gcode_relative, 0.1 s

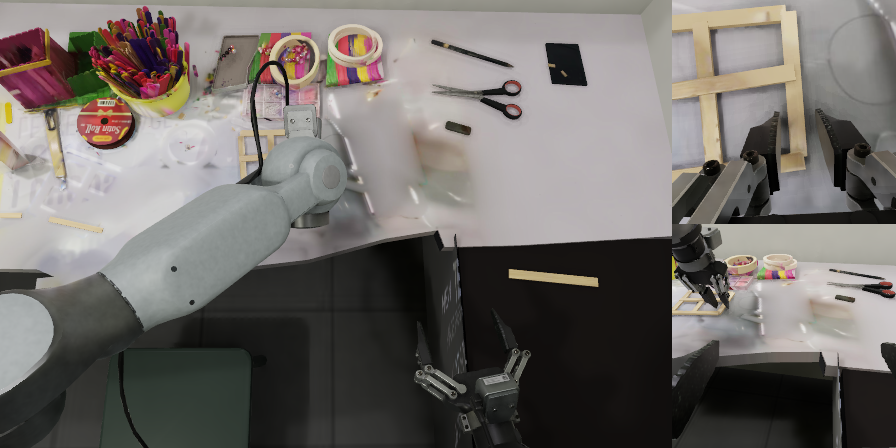R 421 -199 153, 95 16 -27, 17 -99 0, 100. L 693 4 12, 40 1 -91, 4 -100 0, 23. Camera 322 -13 854, 31 -4 -95, -1 -100 4

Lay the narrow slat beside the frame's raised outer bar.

T2 G91 G1 X-0.6 Y0.5 Z10.1 A0.1 B0.0 C0.1 S22.7
